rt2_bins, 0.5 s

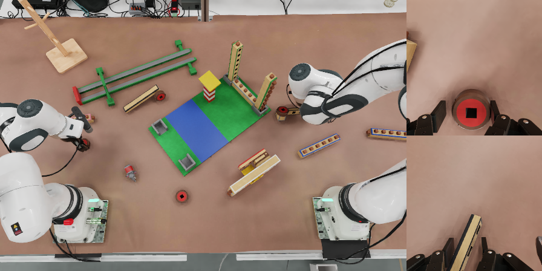R 414 -461 23, 1 -45 -89, -86 -47 23, 43. L 268 561 15, 0 0 -100, -78 -63 0, 63. Camera -87 15 1036, 35 1 -94, -1 -100 -1

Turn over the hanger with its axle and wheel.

0 128 128 129 128 127 128 150 128 128 128 128 128 128 90
